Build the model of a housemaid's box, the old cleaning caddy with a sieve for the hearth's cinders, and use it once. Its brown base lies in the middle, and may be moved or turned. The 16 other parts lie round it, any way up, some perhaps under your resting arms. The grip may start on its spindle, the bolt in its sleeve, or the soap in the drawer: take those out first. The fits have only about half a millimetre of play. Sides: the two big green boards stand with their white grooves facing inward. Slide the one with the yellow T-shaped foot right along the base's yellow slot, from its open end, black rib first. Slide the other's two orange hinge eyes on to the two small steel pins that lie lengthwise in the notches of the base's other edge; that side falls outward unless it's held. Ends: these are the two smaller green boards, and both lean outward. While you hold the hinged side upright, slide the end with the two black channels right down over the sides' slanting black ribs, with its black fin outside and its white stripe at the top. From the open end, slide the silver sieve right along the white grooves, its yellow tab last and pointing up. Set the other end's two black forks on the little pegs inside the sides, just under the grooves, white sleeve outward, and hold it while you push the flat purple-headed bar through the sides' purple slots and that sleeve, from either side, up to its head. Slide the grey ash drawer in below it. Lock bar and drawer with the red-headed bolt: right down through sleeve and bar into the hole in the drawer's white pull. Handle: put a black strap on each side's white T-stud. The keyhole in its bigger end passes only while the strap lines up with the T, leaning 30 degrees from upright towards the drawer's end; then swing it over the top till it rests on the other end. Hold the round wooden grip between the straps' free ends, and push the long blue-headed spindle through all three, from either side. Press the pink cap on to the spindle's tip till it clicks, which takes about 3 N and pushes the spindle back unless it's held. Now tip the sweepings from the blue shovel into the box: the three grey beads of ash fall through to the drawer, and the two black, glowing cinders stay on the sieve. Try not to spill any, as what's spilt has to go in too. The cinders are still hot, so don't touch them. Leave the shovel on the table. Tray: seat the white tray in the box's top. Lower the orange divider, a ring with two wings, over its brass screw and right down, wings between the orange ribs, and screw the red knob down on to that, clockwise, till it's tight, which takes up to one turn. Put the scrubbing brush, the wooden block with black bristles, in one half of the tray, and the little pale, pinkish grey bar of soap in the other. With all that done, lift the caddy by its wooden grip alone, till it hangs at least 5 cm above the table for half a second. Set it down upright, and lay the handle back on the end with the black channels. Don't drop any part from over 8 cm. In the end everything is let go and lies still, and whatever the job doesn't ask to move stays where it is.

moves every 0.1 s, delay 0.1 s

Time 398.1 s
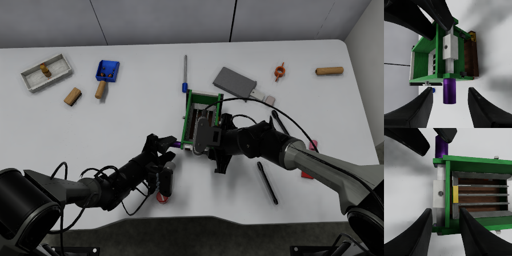C567 R509692320457587523513481597031 L487694321560548563490584446044

R506482496 L491496495
R507481496 L491497495
R506484497 L493498497
R504487498 L494500500
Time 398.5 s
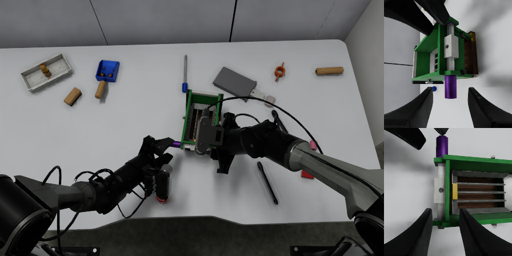C567 R511689319457587523513481597031 L486693319561548563490584446044

R503489498 L496500501
R503489498 L496500501
R503489498 L496500501
R502489499 L496501501
R502489499 L496501501
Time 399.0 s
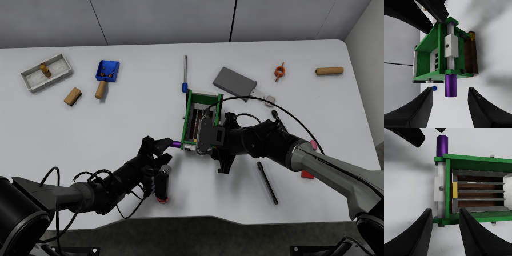C567 R511689319457587523513481597031 L485692319561548563490584446044

R502491499 L496501501
R501492500 L496501501
R501492500 L496501501
R501493500 L497500501
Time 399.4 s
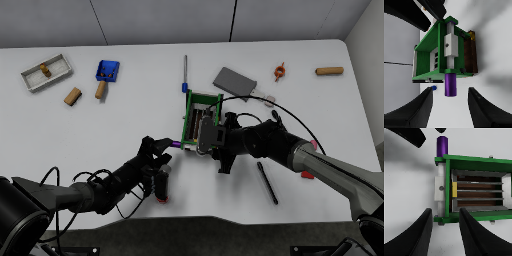C567 R511688318457587523513481597031 L485692319560548564490584446044

R501492500
R501492500
R501492500
R501493500
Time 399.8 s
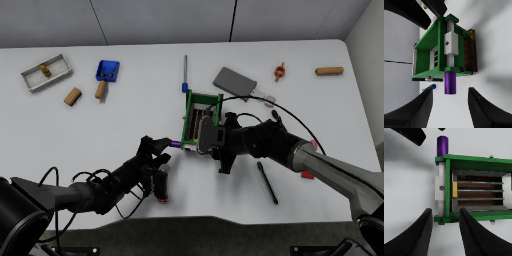C567 R511688318457587523513481597031 L484692319560549564490583446044

R501492500
R501494500
R501495500
R501496500
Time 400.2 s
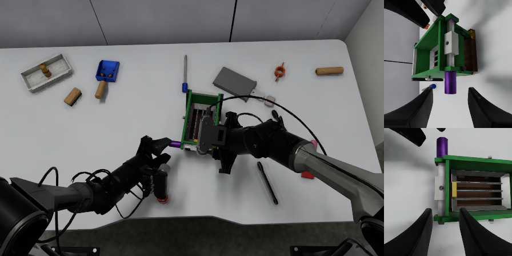C567 R511687318456587523513481597031 L484692319560549564490583445044

R500496500
R500496500
R500496500
R500496500
R501496500
R500496500
R500497500
R500498500
R500498500
R500498500
R500498500
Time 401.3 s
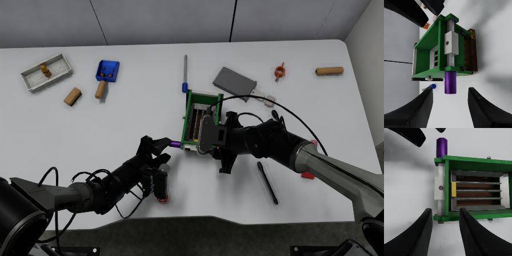C567 R512686318456587523514481597031 L484692319560549564490583445044

hold
hold
hold
hold
R498478501500501500540
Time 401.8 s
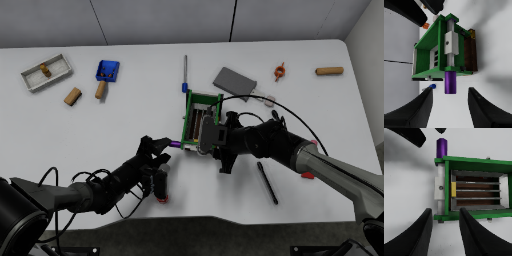C567 R512686318456587523513481597031 L484692319560549564490583445044

R496455501500500501540
R500446515498503502540
R504450527497505503530
R508474535495506504517
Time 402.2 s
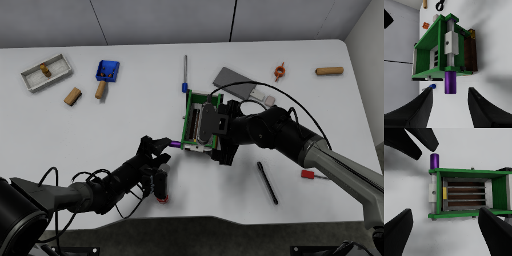C567 R511673321455586524515481597083 L484692319560549564490583445044

R509496539494507505505
R507511539493506506500
R508515540494506507500
R509514540495506508500
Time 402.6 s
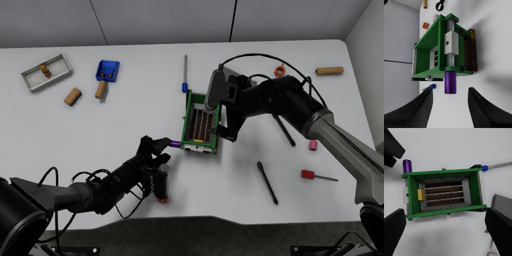C567 R515669335453585524525487596094 L484692319560549564490583445044

R510513540496506508500
R512513539497506507500
R514513538498505507500
R516514538498505508500
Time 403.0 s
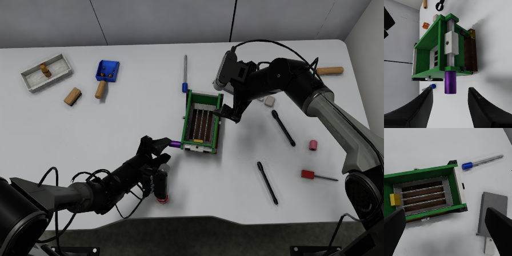C567 R520673348449582525534493594094 L484692319560549564490583445044

R518514537499505508500
R519513536499506508500
R520513535500506508500
R522514534501506507500
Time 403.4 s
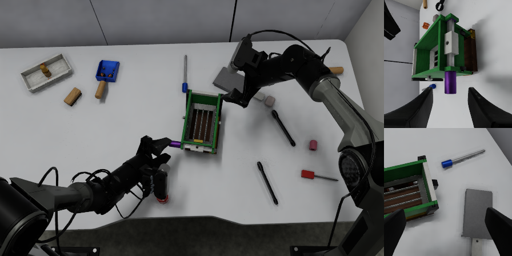C567 R527677360445578528541497591094 L484692319560549564490583445044

R524515533501506507500
R524516533501506507500
R520524528501505506500
R515532523501503506500
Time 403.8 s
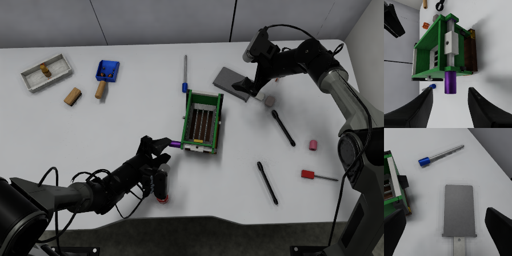C567 R535682370442574533548499588094 L484692319560549564490583445044

R510536518502502505500
R506526514502502503500
R503523509
R501523504
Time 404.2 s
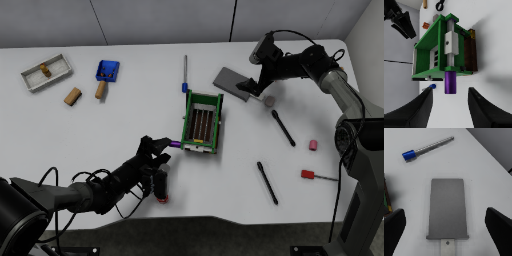C567 R539691375439572535550500587094 L484692319560549564490583445044

R500524502
R500524501
R501520501
R501517501
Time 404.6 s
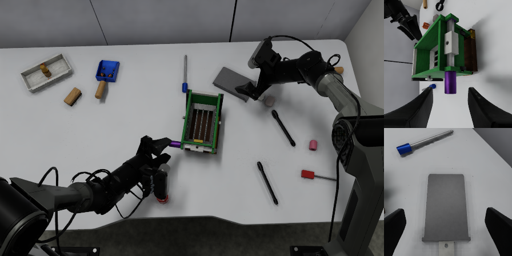C567 R539697376439571535550500587094 L484692319560549564490583445044

R501515501
R501515501
R501516501
R501515500
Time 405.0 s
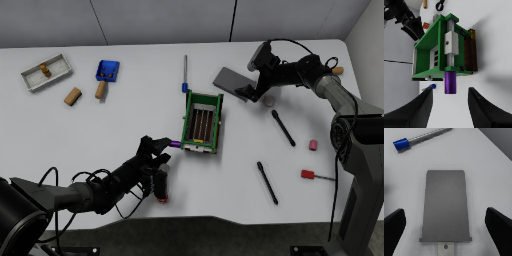C567 R539700376439571535550500587094 L484692319560549564490583445044

R501512500
R500509500
R500507501
R500507500
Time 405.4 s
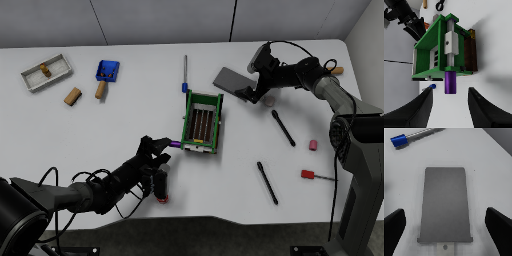C567 R539702376439571536550499586094 L484692319560549564490583445044

R500507500
R501507500
R500506500
R500506500
R500507500
R500506500
R500506500
R500506500
R500506500
R500506500
R501506500
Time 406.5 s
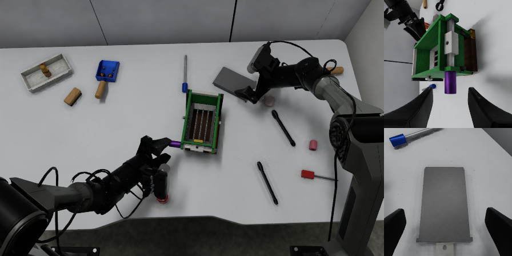C567 R539702376439571536551500586094 L484692319560549564490583445044

R500504500
hold
hold
hold
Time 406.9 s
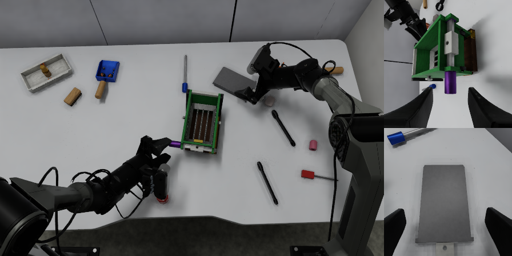C567 R539703376440571536551500586094 L484692319560549564490583445044

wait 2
R493507503
R488512505
R486513507
R485510508
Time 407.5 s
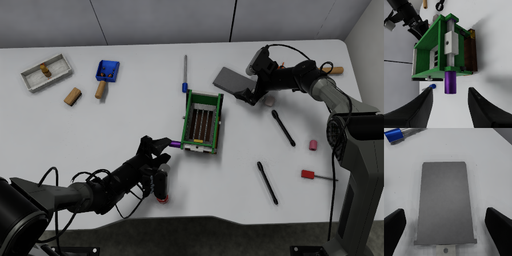C567 R538707376440572535552501586094 L484692319560549564490583445044

R486507507
R488505506
R490504505
R490503506
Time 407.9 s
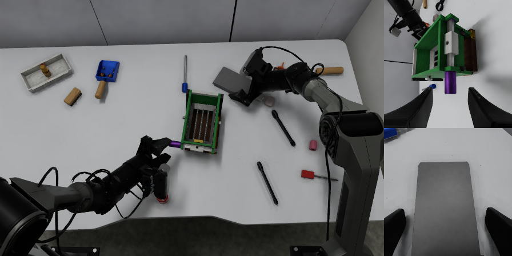C567 R536711378440572536552501585094 L484692319560549564490583445044

R492501505
R492501505
R492502504
R492501504
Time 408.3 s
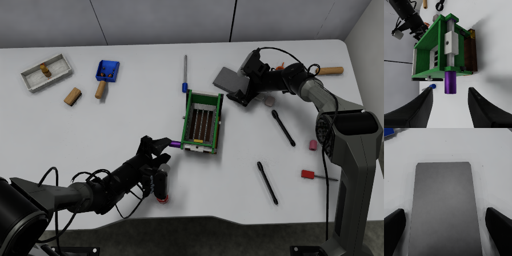C567 R534713379440572536552501585094 L484692319560549564490583445044

R494500503
R495499502
R495499501
R495499501
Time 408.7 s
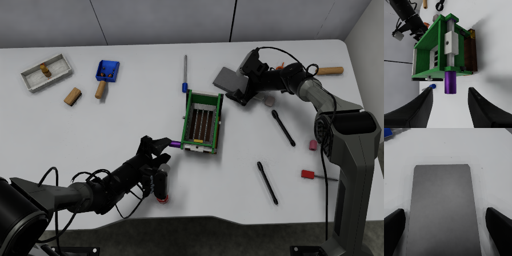C567 R534713380440571536552500585094 L484692319560549564490583445044

R495499501
R495499500
R495499500
R496500500
R496500500
R496499500
R496499500
R496500500
R496500500
R495497500
R495494500
R495496500
R495499500
R496499500
R496500500
R496500500
R497500500
R496500500
R496500500
R497500500
R496500500
R496500500
R497500500
R497500500
R496500500
R496500500
R497500500
R496500500
R496501500
R497503500
R497503500
R497502500
R497502500
R497502500
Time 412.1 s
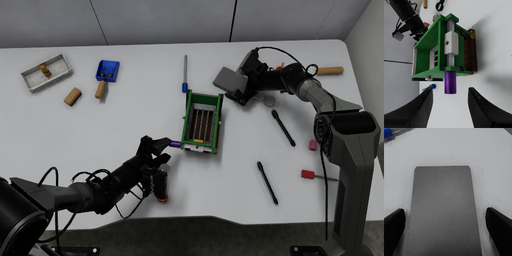C567 R533713380440571537552500585094 L484692319560549564490583445044

R497502500
R497502500
R497502500
R497502499
R498502499
R498502499
R497502498
R498502499
R498502499
R498502498499498499460
R498502498499499499460
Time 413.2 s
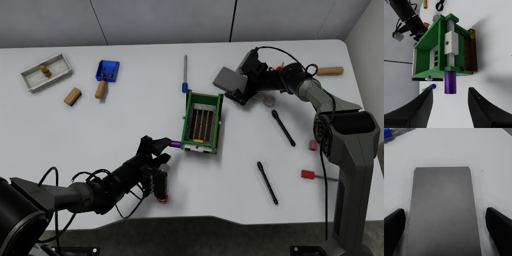C567 R533713380440571537552500585087 L484692319560549564490583445044

R499502499499499499460
R500502499500499499460
R500502499500499499460
R500502499500499499460
